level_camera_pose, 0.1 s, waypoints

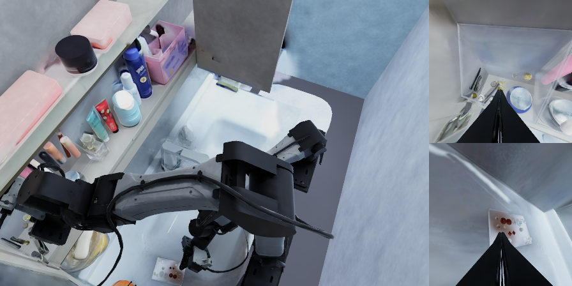R -110 1114 161, -57 48 -66, -78 -56 27, 2. L -361 601 175, -81 59 4, 10 8 99, 1. Camera 1133, 0 86 51, 100 0 0
R473778290443548434422444527002 L410650294419559504510508599001

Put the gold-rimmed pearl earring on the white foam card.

R473780291443550435421446527002 L410650293419558503510509599011
